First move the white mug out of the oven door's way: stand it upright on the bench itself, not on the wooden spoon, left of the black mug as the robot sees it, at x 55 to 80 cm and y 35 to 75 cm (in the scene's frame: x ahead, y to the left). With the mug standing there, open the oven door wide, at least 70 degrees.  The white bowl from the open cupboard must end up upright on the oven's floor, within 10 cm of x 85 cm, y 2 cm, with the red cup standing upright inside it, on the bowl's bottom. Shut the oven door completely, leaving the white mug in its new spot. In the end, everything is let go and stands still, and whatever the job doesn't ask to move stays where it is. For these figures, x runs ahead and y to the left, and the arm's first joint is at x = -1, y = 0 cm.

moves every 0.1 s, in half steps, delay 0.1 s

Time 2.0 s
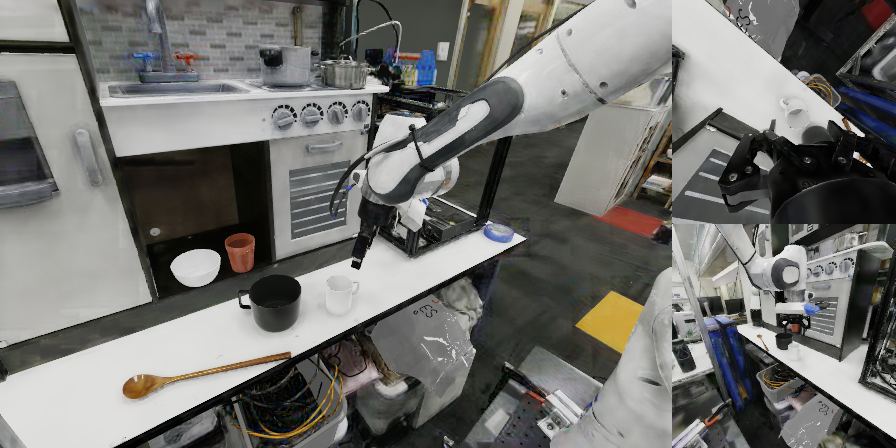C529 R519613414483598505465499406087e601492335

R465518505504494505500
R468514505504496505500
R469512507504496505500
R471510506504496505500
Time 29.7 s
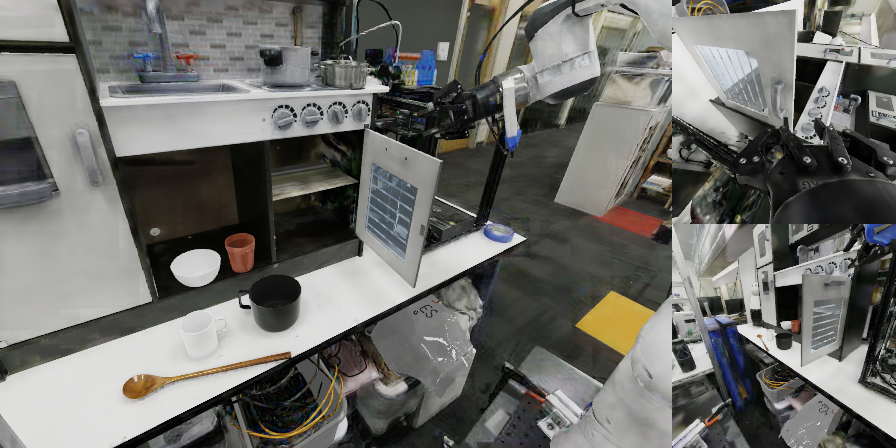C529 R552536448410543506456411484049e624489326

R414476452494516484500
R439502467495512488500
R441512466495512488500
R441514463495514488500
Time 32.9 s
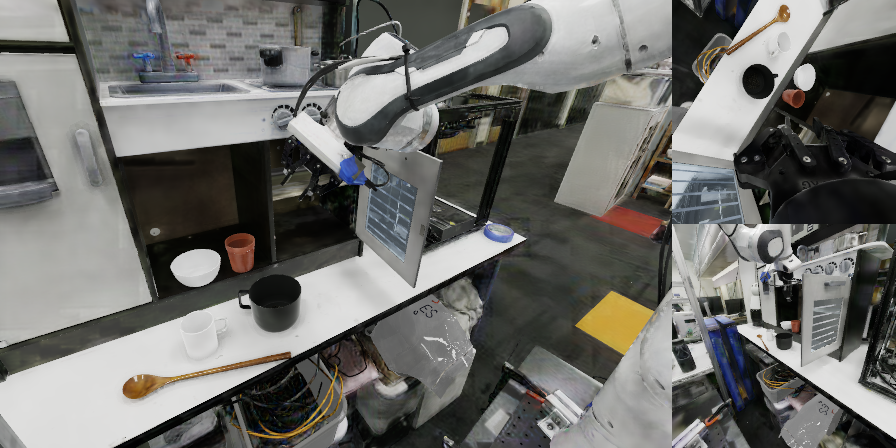C529 R479569414447582522423443528044e602491329

R413562502492512494500
R423552501492510496500
R420556501492510496500
R417558503492510494500
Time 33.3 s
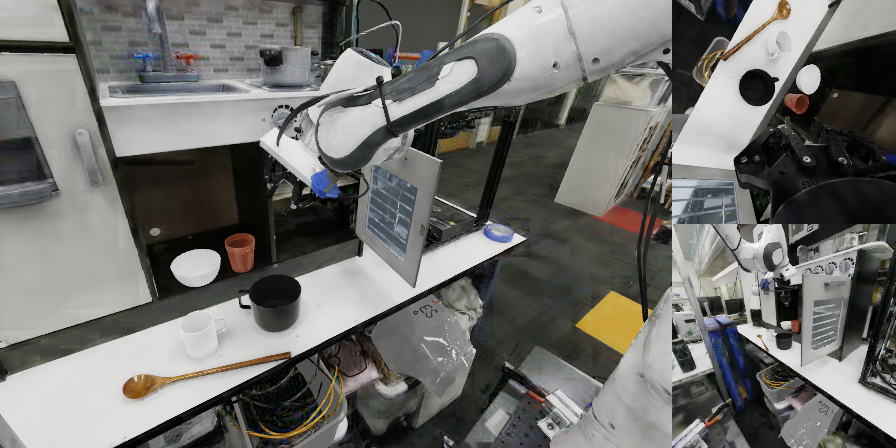C529 R471576413453585522422448533044e596493335

R412564500491512492500
R426554501491510492500
R426560501491510492500
R426562504490512490500
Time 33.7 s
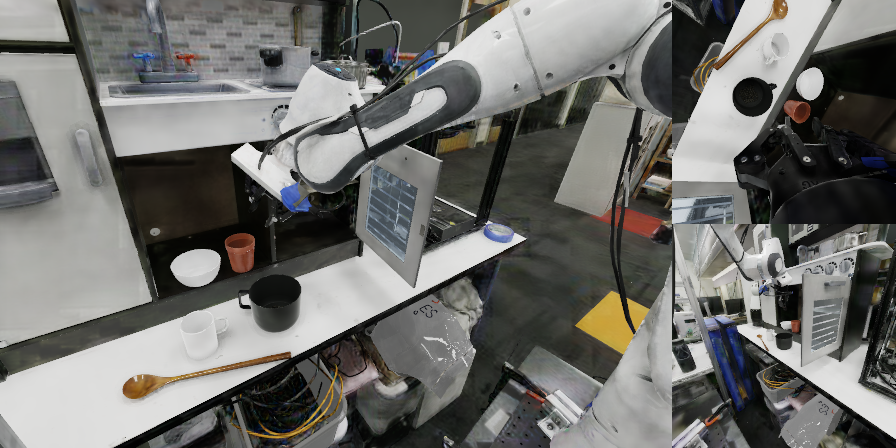C529 R461584411457587523421451538044e588497341

R420568501490512488500
R432556502490510490500
R426560501490510490500
R424564503491512489500
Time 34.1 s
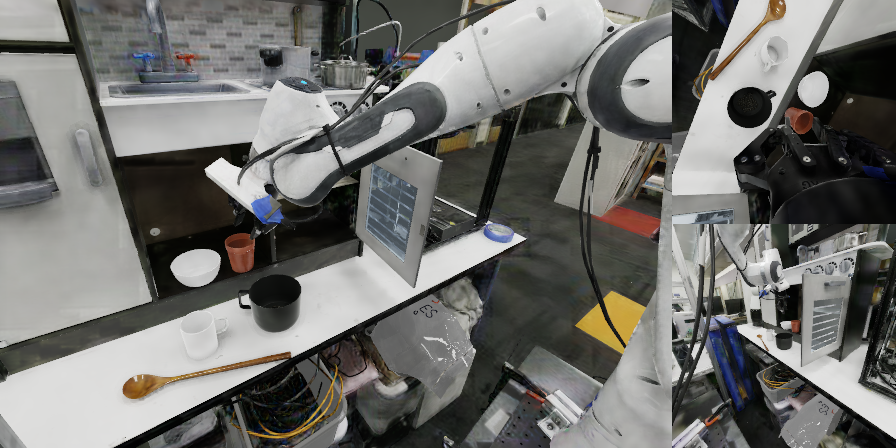C529 R453591409463590521421457544044e580503345

R422568502491512489500
R429560502492510491500
R434558502492508491495
R443552506494508492495
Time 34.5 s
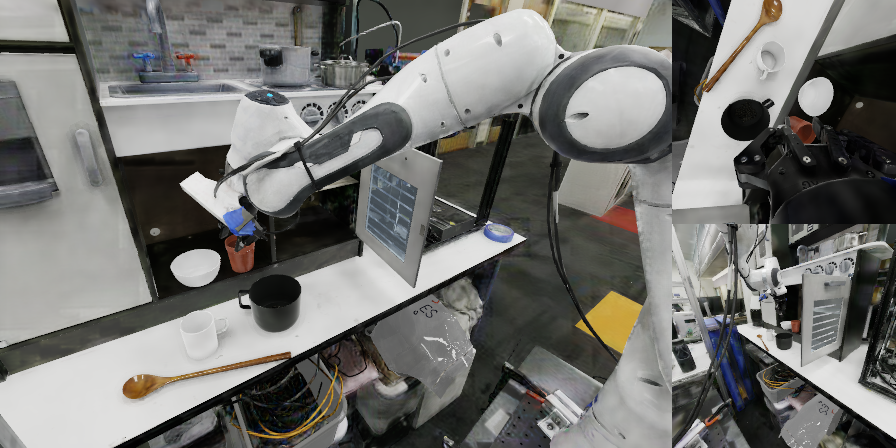C529 R445598407468593520421462549044e571510348

R448546506494508492500
R454540507495508494500
R460536505495506494500
R465532505496506495500
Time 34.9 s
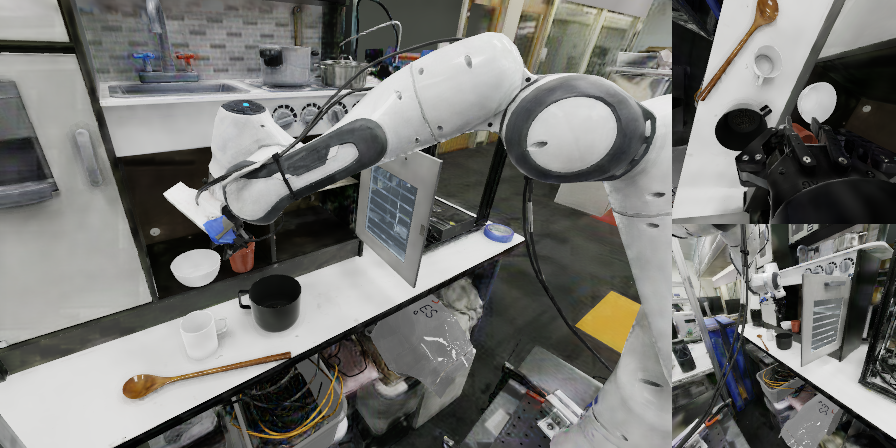C529 R439603406472594519422466552039e565516349

R471530506495504497500
R474530506495504497500
R477528506495504497500
R475528505496504495500
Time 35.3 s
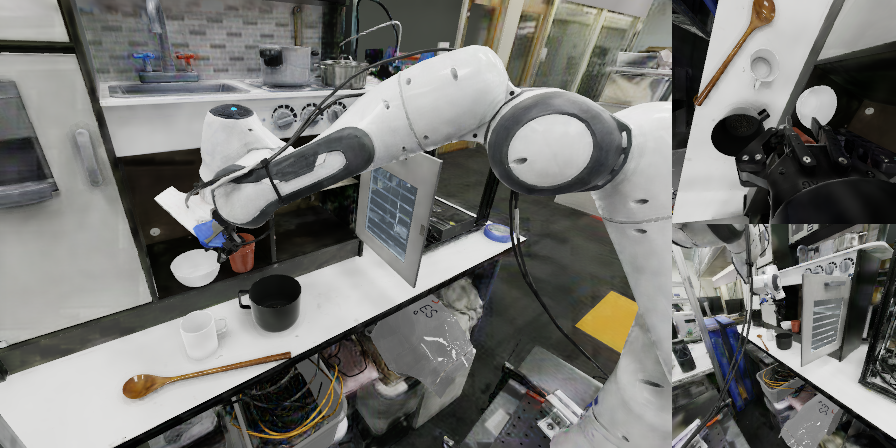C529 R436606406474595519422468553039e562520350

R480526504497504497500
R484522503
R488520505
R492518506
